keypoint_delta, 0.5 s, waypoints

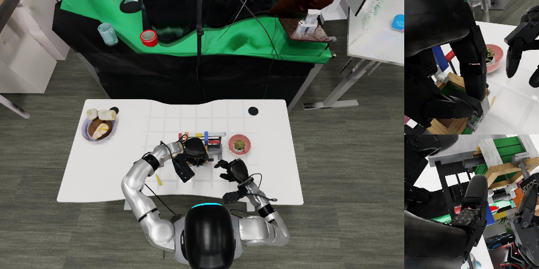R 58 921 252, -68 70 24, -45 -65 62, 41, tips -9 61 129, -1 112 127, -44 50 62. L -36 878 274, 0 98 -22, -100 -2 -7, 7, tips -13 -80 123, -11 -97 122, -52 -47 58. Camera 1077, -2 91 42, 100 2 0

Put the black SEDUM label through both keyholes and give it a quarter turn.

R500500500503504496497495504t500501500i500499500 L498508499509501502495500501t500500500i500500500
